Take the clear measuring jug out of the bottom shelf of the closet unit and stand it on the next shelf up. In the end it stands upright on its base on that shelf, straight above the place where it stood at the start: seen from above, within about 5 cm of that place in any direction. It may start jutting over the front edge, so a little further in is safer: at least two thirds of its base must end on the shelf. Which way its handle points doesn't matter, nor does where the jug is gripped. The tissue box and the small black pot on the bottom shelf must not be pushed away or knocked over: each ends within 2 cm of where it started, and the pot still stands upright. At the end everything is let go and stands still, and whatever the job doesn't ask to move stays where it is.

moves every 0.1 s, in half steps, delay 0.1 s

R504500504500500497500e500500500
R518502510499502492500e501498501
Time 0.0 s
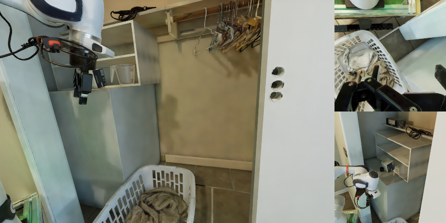C513 R419514368470595498435481574083e355445285

R537502525499504480500e506496502
R559500542499506467500e509494505
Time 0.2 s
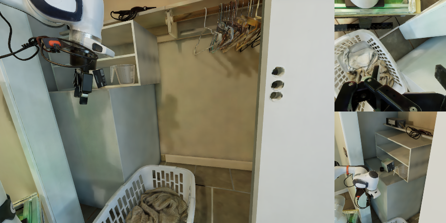C513 R421514369472596499435482574083e355444286

R579496562500508455500e515492508
R589486584504508445500e519490509
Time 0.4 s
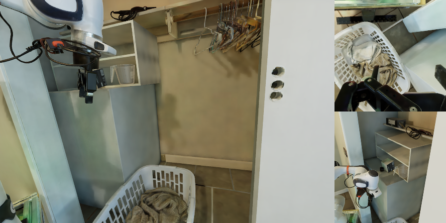C513 R426514372482598500435488575083e355444286

R594470605509508439500e522490511
R592452629516506434500e525488514
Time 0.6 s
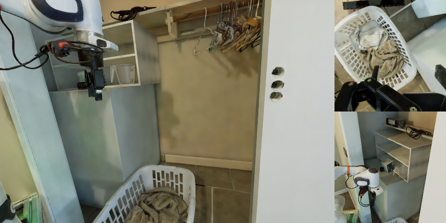C513 R435513381502600504435498576083e357444287

R582432649524502430500e526488515
R563414670531498431500e527486518
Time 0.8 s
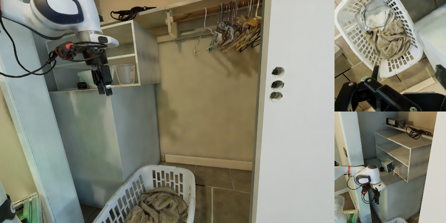C513 R441510389516598508436504576083e358443287

R534398688540490434500e527486521
R501386698546484439500e525486522
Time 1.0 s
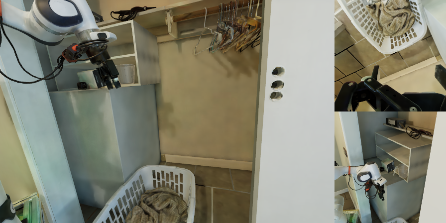C513 R444503402533593518435509576083e359442288

R466378702550478446500e525488522
R432376698552472456500e523488523
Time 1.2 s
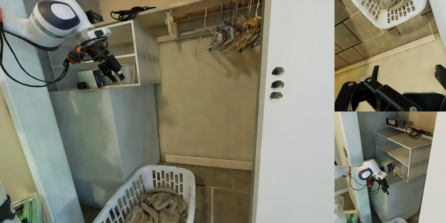C513 R443494417546583532432510573083e361442289

R401380688553466464500e523488523
R380388669551464470500e520490523
